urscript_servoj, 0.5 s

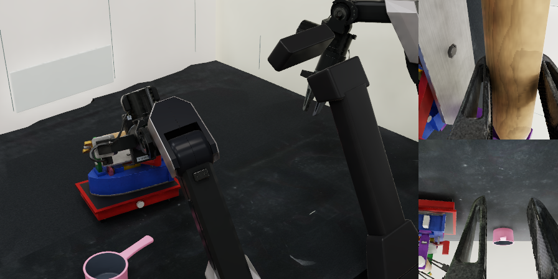R joints 14 89 -105 74 19 106, 318 -216 178, 4 44 -90, -100 7 -1, 31. L joints -20 95 -77 -17 10 -83, 525 171 164, 86 -23 -46, 44 -12 89, 32. Camera -491 881 843, 64 -60 -49, -68 -73 0
servoj([0.2403, 1.5452, -1.8384, 1.2973, 0.3300, 1.8497]) # right
rq_move(171) # right
servoj([-0.3500, 1.6526, -1.3355, -0.2938, 0.1773, -1.4449]) # left
rq_move(168) # left

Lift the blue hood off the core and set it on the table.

rq_move(170) # right
servoj([-0.3685, 1.6187, -1.4383, -0.1606, 0.1946, -1.4454]) # left
rq_move(218) # left
